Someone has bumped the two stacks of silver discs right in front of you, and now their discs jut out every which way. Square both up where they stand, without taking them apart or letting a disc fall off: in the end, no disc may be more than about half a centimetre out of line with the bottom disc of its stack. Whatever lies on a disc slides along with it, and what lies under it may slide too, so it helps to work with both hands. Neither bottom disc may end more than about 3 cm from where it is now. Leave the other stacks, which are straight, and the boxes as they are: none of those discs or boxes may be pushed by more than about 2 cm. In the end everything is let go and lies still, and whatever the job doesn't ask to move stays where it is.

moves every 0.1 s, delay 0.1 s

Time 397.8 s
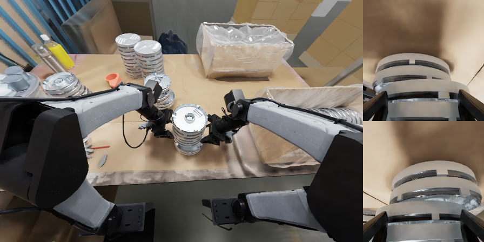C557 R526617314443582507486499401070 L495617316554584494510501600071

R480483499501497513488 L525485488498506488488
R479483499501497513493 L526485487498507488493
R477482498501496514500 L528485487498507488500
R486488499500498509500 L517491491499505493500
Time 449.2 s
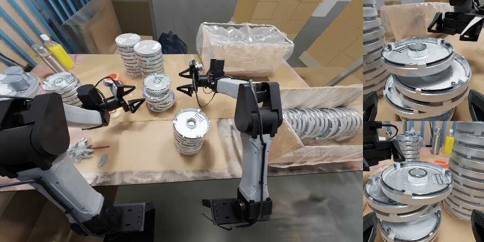C557 R497598376401510510509494599097 L452601359580504559559502419098

R490522487488496506500 L514502499499505494500
R491521485486496505500 L519505504494502495500
R492517484487495505500 L517504505495500497500
R493511484489495505500 L515502505497500498500
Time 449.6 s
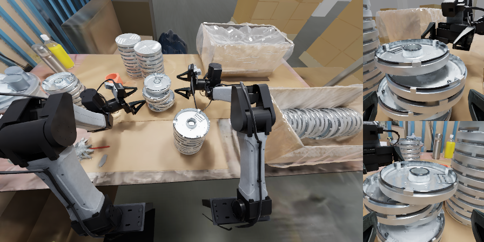C557 R495599376400503509509491599097 L455602359583500556556500417098

R488513485488496503500 L510503504
R482517486486497501500 L508504504
R484518488488498500500 L507503504
R490517491491499500500 L507502504
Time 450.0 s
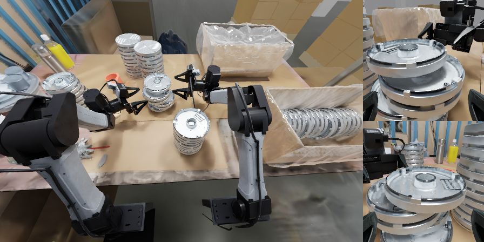C557 R491598373400501505505496600097 L456603359583500555555499417098

R496512496494500500500 L504498504
R499507499496500500500 L502494504500498500500
R499508499497500500500 L502494504
R499508499 L502494504
